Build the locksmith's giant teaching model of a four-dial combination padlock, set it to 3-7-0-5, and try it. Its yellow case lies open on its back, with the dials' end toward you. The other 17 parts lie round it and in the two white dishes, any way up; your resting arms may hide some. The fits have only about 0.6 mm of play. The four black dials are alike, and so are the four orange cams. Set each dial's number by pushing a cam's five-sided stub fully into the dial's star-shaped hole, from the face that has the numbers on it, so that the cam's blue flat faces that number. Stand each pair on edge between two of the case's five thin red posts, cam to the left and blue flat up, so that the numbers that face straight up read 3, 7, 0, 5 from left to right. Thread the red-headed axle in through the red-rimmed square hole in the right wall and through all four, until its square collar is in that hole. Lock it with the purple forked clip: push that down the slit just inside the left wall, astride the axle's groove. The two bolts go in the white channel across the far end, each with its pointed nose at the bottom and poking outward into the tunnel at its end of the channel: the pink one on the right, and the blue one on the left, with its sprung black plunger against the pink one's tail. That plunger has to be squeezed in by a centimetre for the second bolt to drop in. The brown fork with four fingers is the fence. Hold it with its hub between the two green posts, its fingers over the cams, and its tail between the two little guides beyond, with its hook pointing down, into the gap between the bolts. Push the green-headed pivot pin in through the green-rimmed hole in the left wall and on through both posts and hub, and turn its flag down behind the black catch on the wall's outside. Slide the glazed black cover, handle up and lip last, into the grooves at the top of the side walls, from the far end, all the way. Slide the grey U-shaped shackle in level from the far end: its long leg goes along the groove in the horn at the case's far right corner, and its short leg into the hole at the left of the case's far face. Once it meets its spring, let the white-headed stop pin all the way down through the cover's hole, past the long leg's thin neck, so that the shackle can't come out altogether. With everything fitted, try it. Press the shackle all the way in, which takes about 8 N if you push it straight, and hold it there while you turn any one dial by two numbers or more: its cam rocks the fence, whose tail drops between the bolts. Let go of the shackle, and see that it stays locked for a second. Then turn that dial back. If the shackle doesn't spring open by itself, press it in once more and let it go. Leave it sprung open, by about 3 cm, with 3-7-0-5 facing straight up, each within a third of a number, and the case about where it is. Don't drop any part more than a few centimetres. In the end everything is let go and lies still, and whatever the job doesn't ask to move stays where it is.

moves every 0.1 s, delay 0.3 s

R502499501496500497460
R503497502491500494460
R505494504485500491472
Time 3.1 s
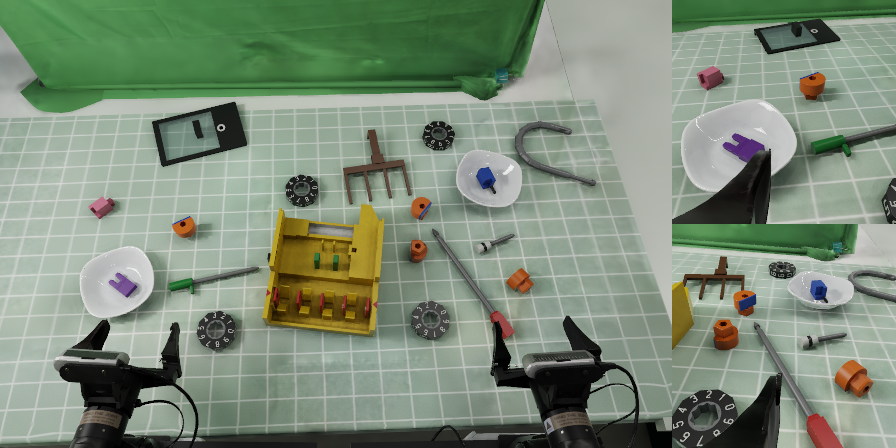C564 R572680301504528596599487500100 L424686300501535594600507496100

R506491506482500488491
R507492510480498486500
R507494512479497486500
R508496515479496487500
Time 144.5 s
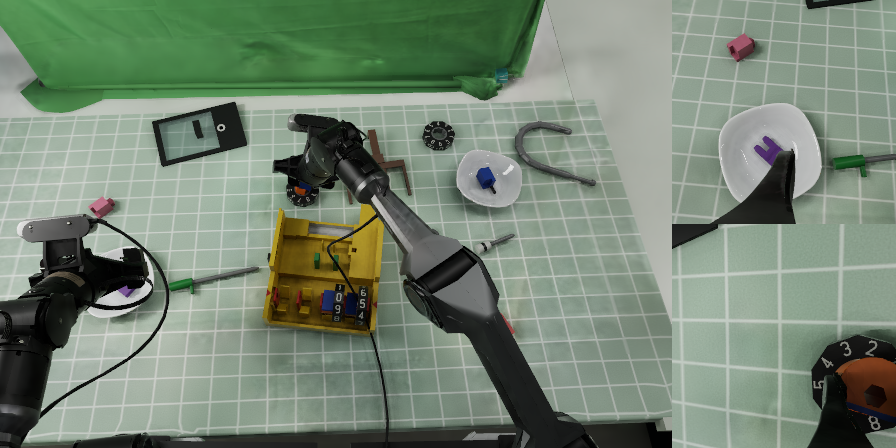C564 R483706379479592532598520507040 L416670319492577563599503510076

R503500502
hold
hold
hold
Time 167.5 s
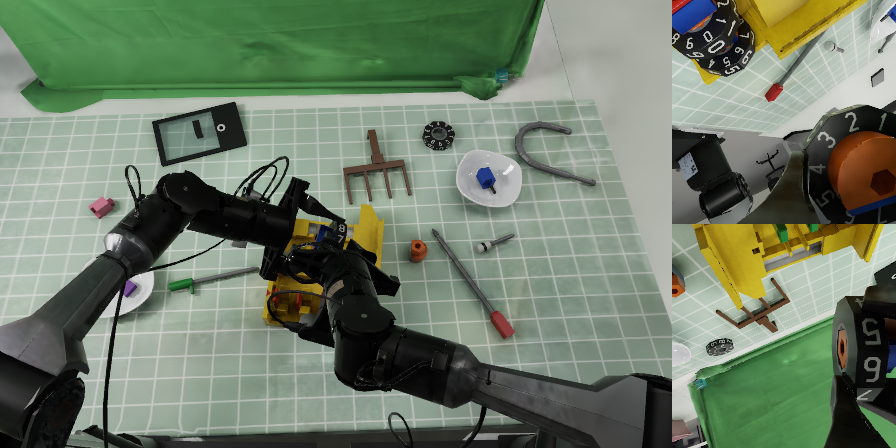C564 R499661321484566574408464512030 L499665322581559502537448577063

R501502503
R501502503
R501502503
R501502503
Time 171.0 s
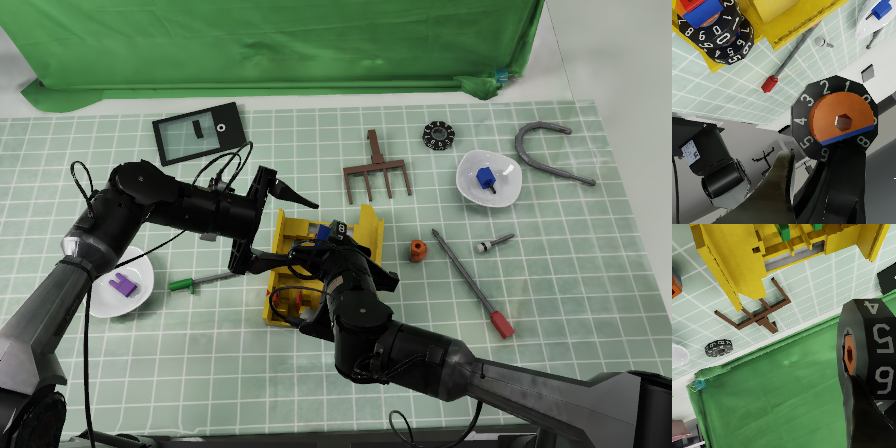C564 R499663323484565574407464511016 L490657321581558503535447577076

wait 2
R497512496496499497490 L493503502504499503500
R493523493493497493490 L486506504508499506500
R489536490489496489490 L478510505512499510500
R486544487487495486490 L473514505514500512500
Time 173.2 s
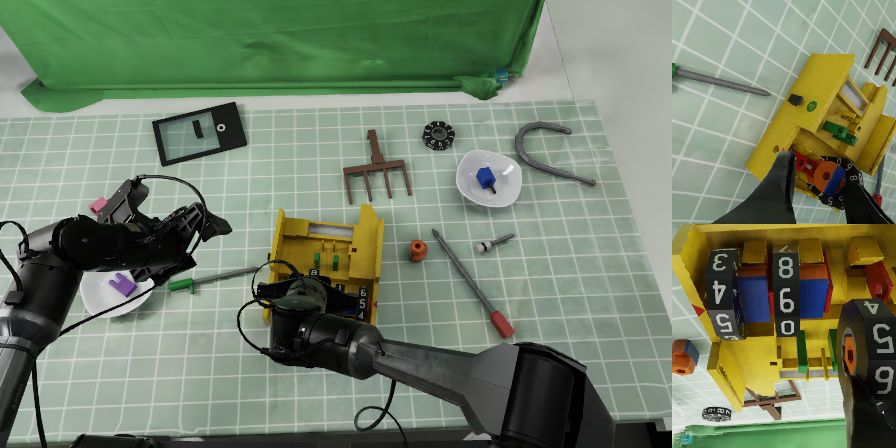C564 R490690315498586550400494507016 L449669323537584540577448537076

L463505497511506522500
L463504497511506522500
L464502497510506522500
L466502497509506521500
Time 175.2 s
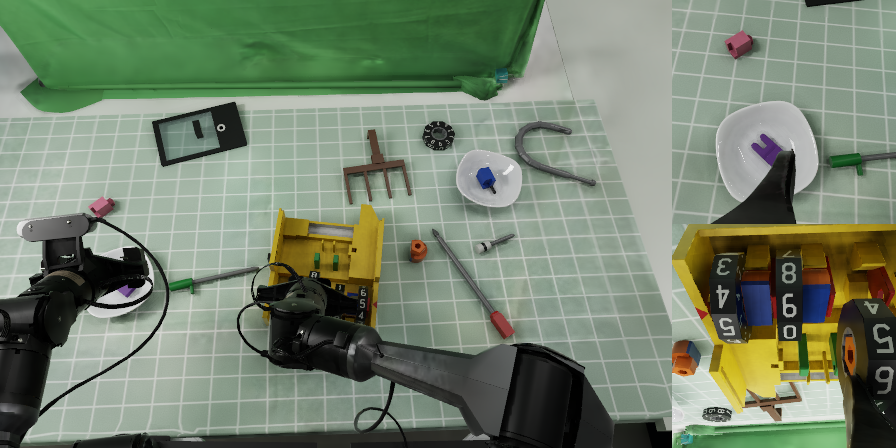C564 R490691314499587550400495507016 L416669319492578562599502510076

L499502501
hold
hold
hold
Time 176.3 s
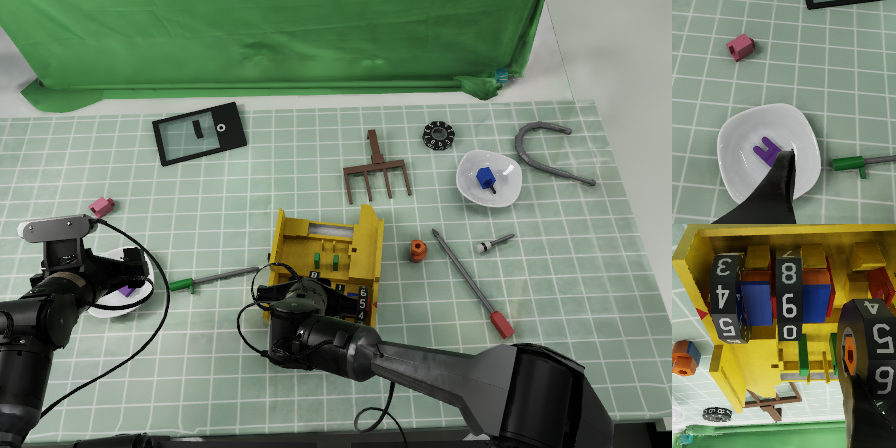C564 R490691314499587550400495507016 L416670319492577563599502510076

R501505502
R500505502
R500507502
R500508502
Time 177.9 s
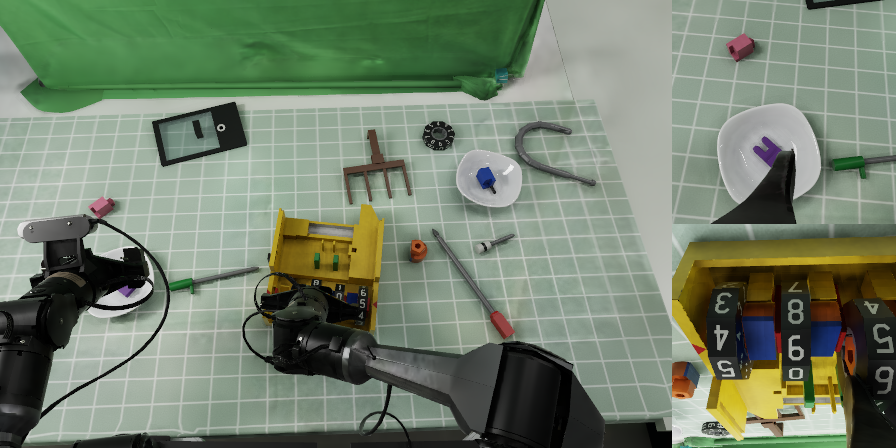C564 R491698313499587549400496507016 L416670319492577563599502510076

R498512502
R498510502
R498507502
R498504502
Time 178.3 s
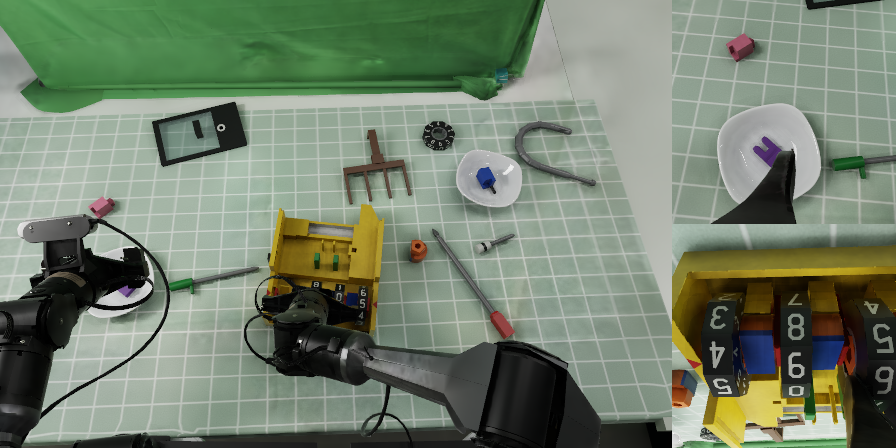C564 R491701313499587550400495507016 L416670319492577563599502510076

R498503502
R498503502
R499502502
hold
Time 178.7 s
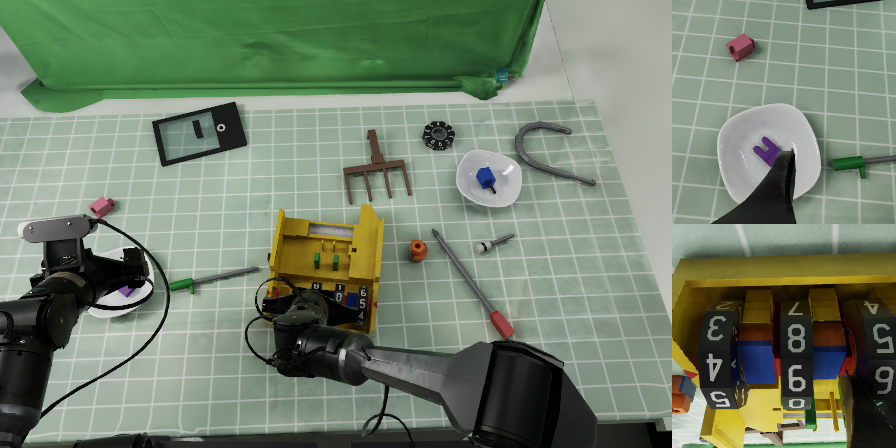C564 R491702313499587550400495507016 L416670319492577563599502510076

hold
hold
R500500501500500500514
R500500501500500500508
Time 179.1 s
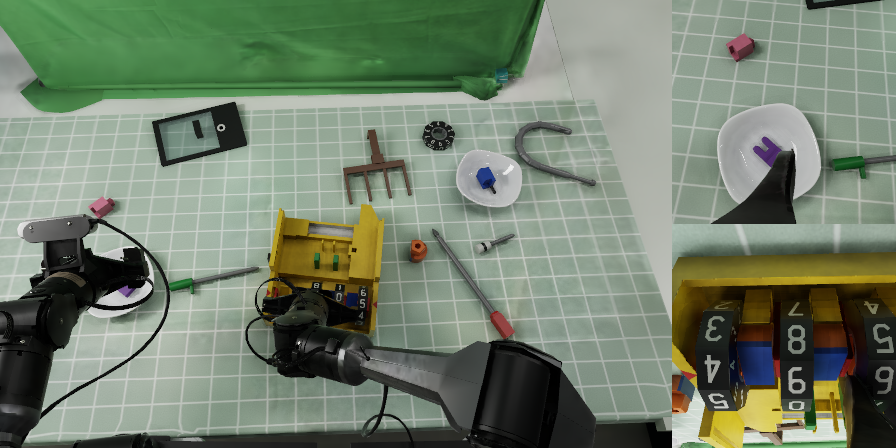C564 R491703314499586550400496506016 L416670319492577563599502510076

R500500500500500500506
hold
hold
hold
R501496497
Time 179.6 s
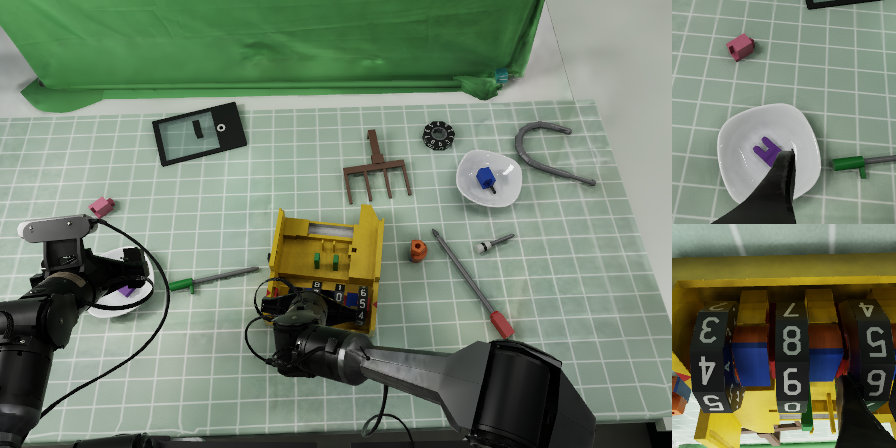C564 R490703314498586550400495506024 L416670319492577563599502510076

R502492494
R501484489
R500477485
R499473483
R497471483
R497478488
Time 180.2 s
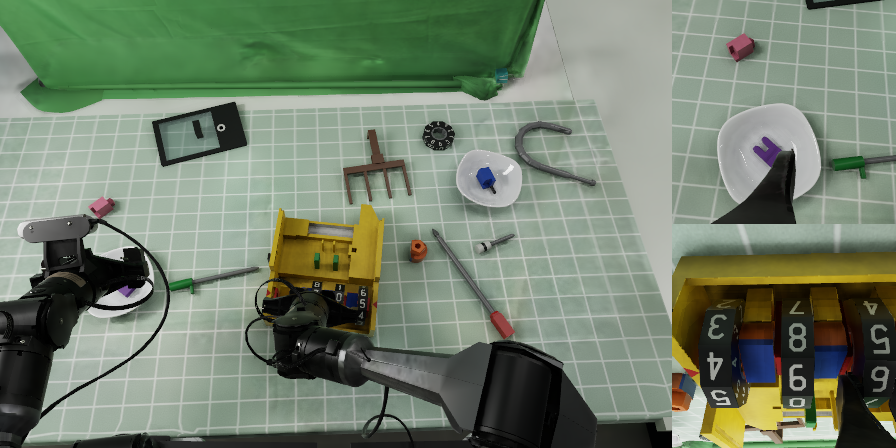C564 R491701312500586551400496506024 L416670319492577563599502510076

R498485492
R498491495
R498493496
R498493496
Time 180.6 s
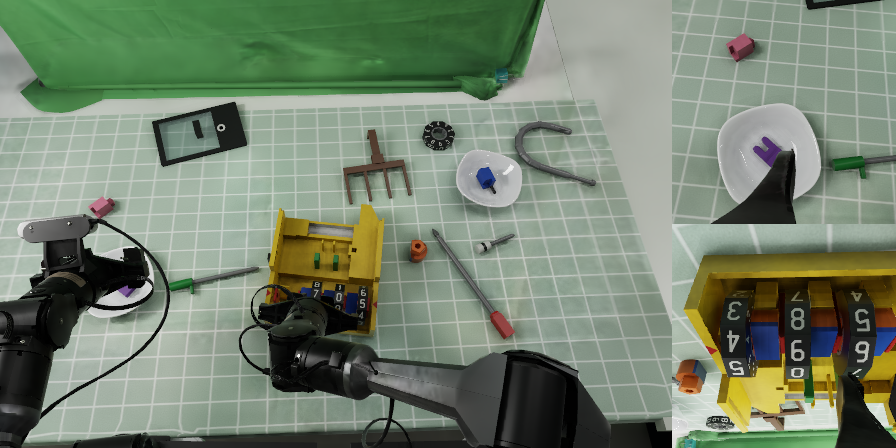C564 R491696309500586551400496506024 L416670319492577563599502510076

R498493496
R498494498
R498496498
R499498499
hold
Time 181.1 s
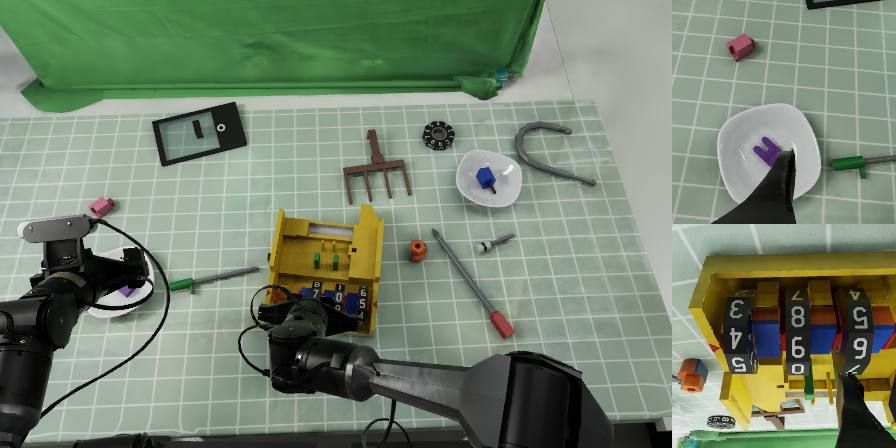C564 R491694308500586550400496507024 L416670319492577563599502510076

hold
hold
R505498502500504503500 L507493510499505501481
R509496503501508507500 L515486520499509501481
R514497503501512509500 L522481529499512501491
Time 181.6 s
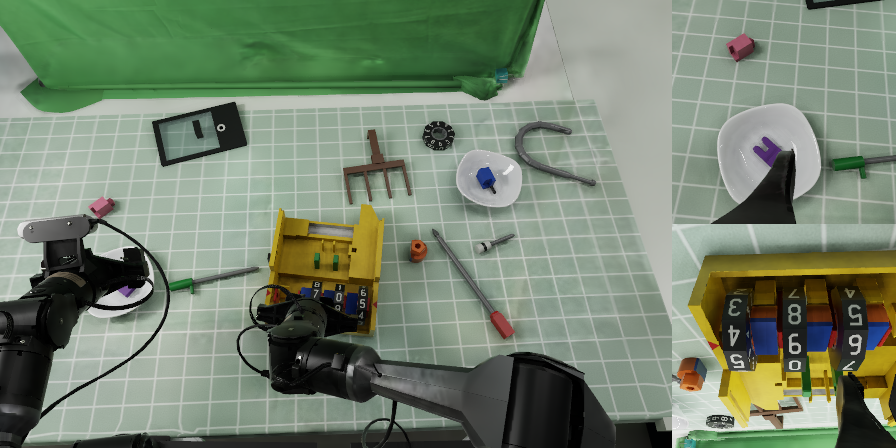C564 R490694308499586550400495506024 L416670319492577563599502510076

R517499503501514510500 L527482532498513501500
R517500504501514510500 L529484532498513501500
R517499505501513510500 L532486531497514501500
R517499505501513510500 L534488531497514501500
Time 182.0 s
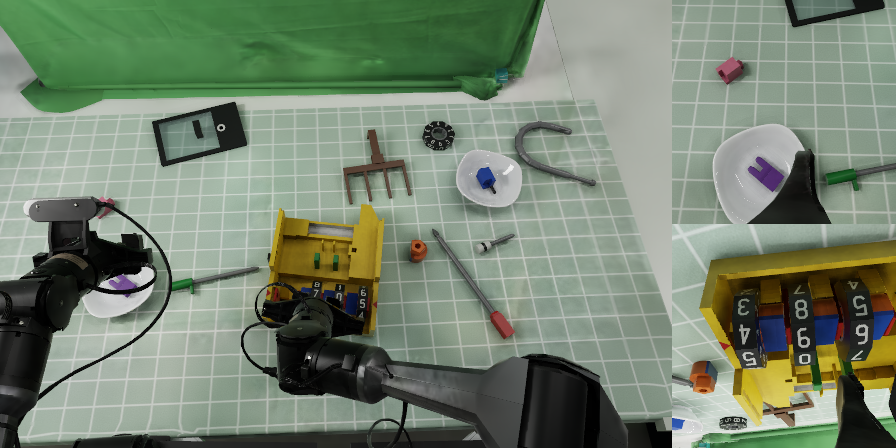C564 R493692308498586551402489514024 L419665325495576564600505501058

R517499506501513510500 L536490530497515501500
R512500505501509507500 L526495520497510500500
R512500505502509507500 L527497518497510500500
R514500505502511507500 L532498520497511500500
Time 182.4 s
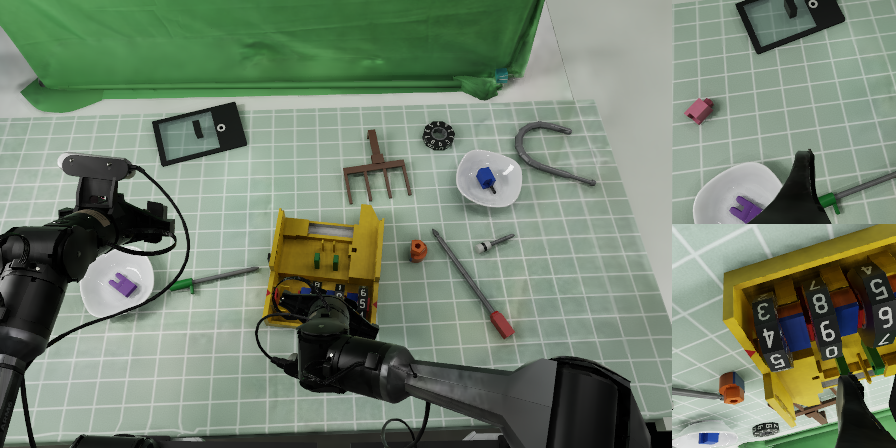C564 R498690308497585552407479529024 L428661336503578563599508486058

R516499505502513509500 L538497525497514501500
R512500505501509507500 L529498517497510500500
R512500504501509507500 L530500515497510500500
R513499504501510508500 L535502516497511500500
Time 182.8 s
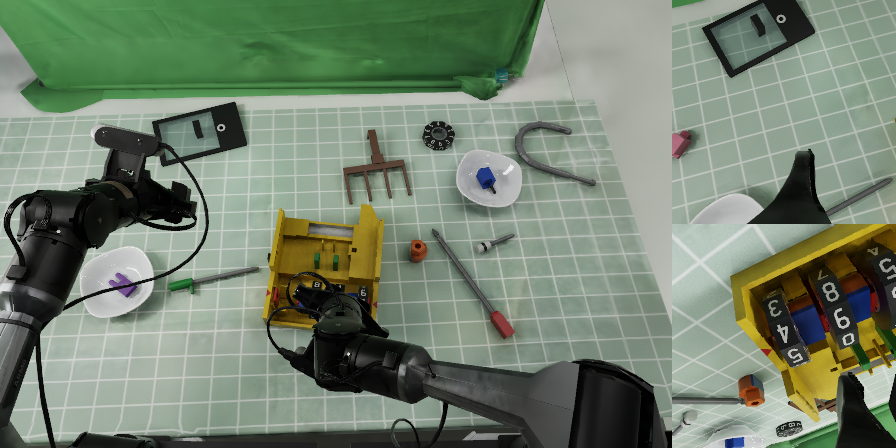C564 R502689309496584554413470540024 L438659345510579560596509472058

R516499505502513509500 L542502519497513501500
R512500505501509507500 L531502513497510501500
R512500505501509507500 L532504511497510501500
R514500504501510508500 L536506511496511501500
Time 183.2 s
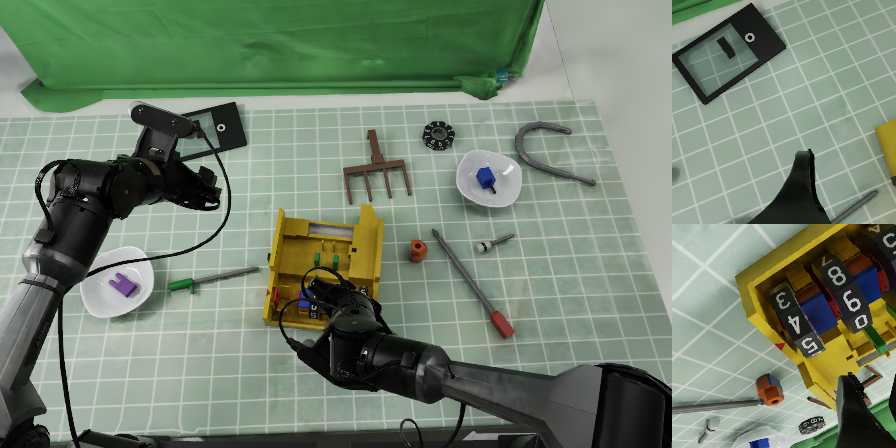C564 R505688310495584555421463549024 L448659351516581557591510461058

R516499504502513509500 L544508514496513501500
R517499504502514510500 L547510512496514501500
R517499505502514510500 L548511509496514501500
R517499505502513510500 L548512508496514501500
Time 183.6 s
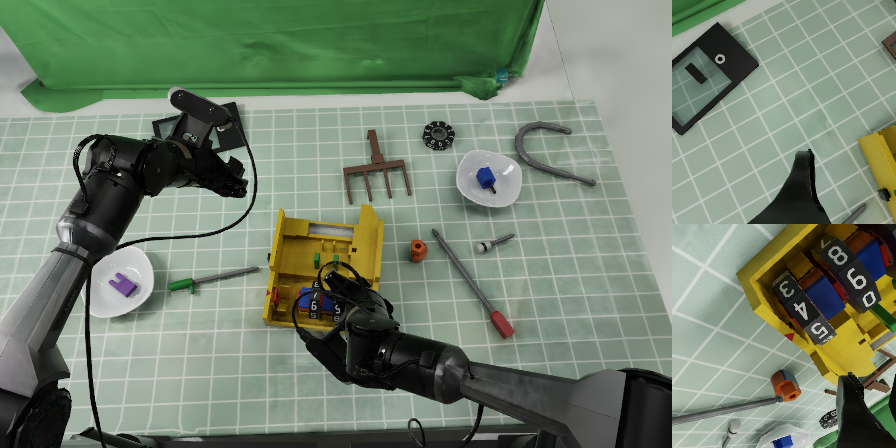C564 R509687310495583556429458556024 L457660355519582554587511452058

R517498505501513510500 L548514505496514501500
R517498505501513510500 L547515503496514501500
R517498504501513510500 L547516501496514501500
R517499503501514510500 L547517499496514502500
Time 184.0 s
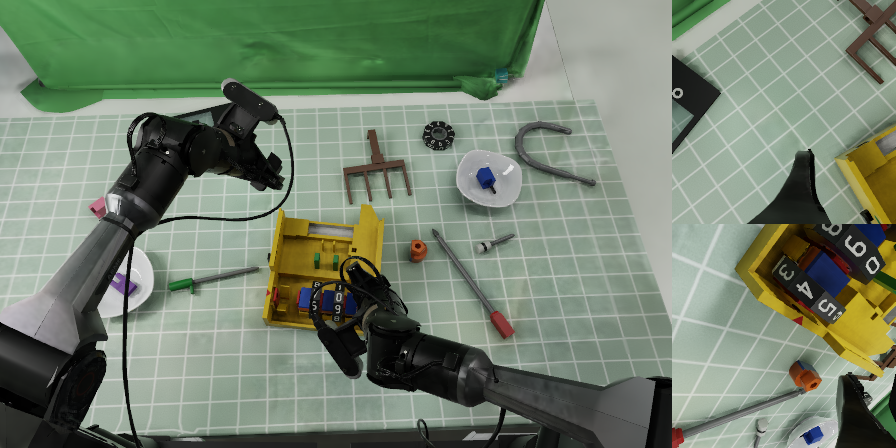C564 R514685311495581558445449566024 L473664359526585547577511437058

R517500503501514510500 L547519496496513502500
R517500504501514510500 L546519494496513502500
R517499504502513510500 L545520492496513502500
R517499504502513510500 L544521490496513502500
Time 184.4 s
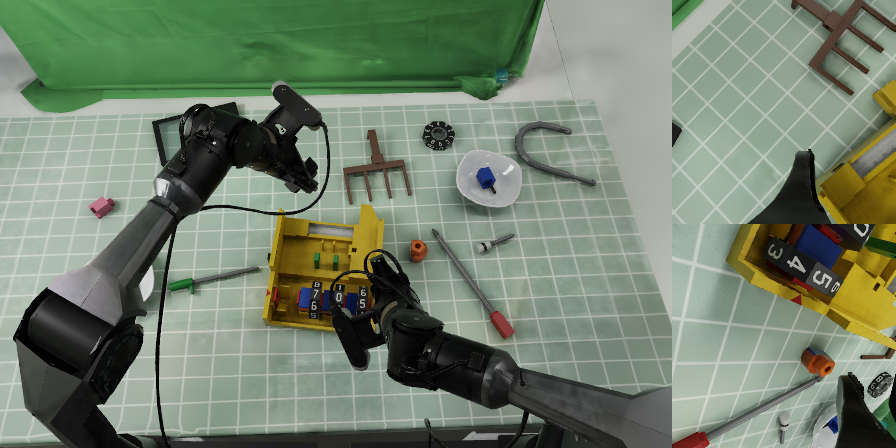C564 R519683312495580560459444572024 L485669360530586541568511427058

R517499504502513510500 L544522489496513501500
R517499504501514510500 L543523487495513501500
R517498504501514510500 L542523485495513502500
R517498504501513510500 L541523483496513502500
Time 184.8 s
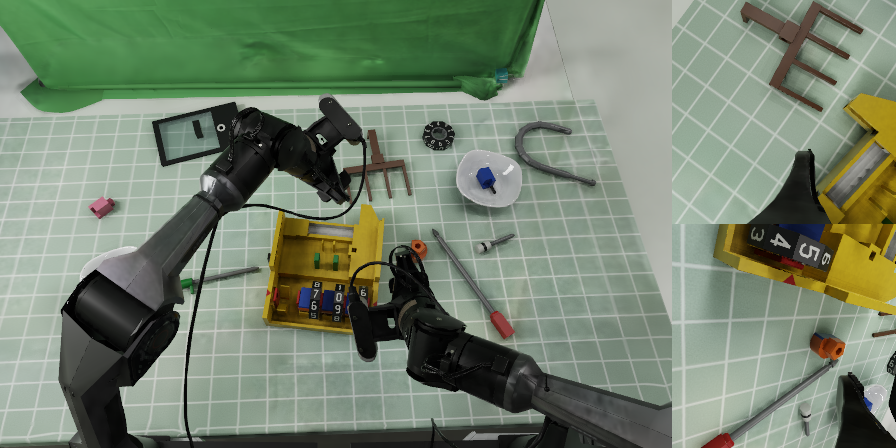C564 R525682313496578562479439576024 L500677359532589533555511417058

R511501502501509507500 L529516487497509501500
R511501502501509508500 L528517485497509501500
R512501502501511509500 L530519483496509501500
R515500503501513510500 L535523480496511502500
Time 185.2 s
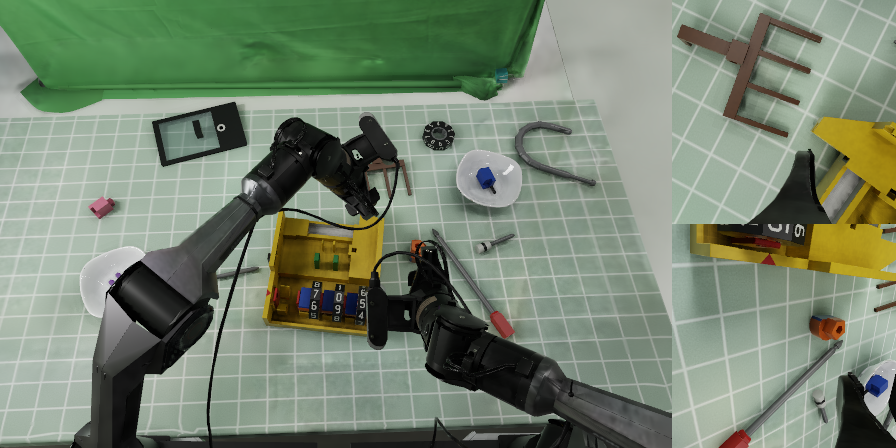C564 R529680315497577564493436577024 L511683356534590527544510411058

R511501502500509507500 L527518483496509502500
R511501502500509507500 L525519481496509502500
R513501502500511509500 L526521480496510502500
R515500502501513510500 L530524477496511502500
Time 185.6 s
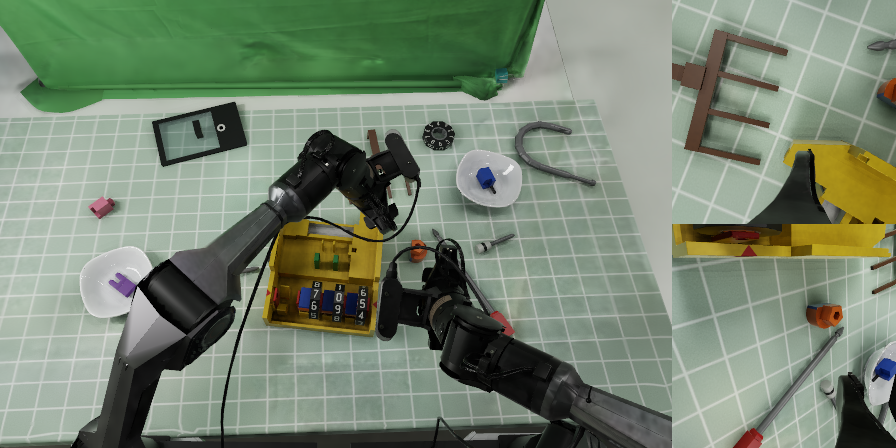C564 R534679316498576565509435576024 L520691351534592521534508406058

R519499502501516512500 L532528473495511502500
R521498503501518514500 L530528472495511503500
R523498503501519515500 L520518479496508502500
R523498503501520516500 L511509487497505501500
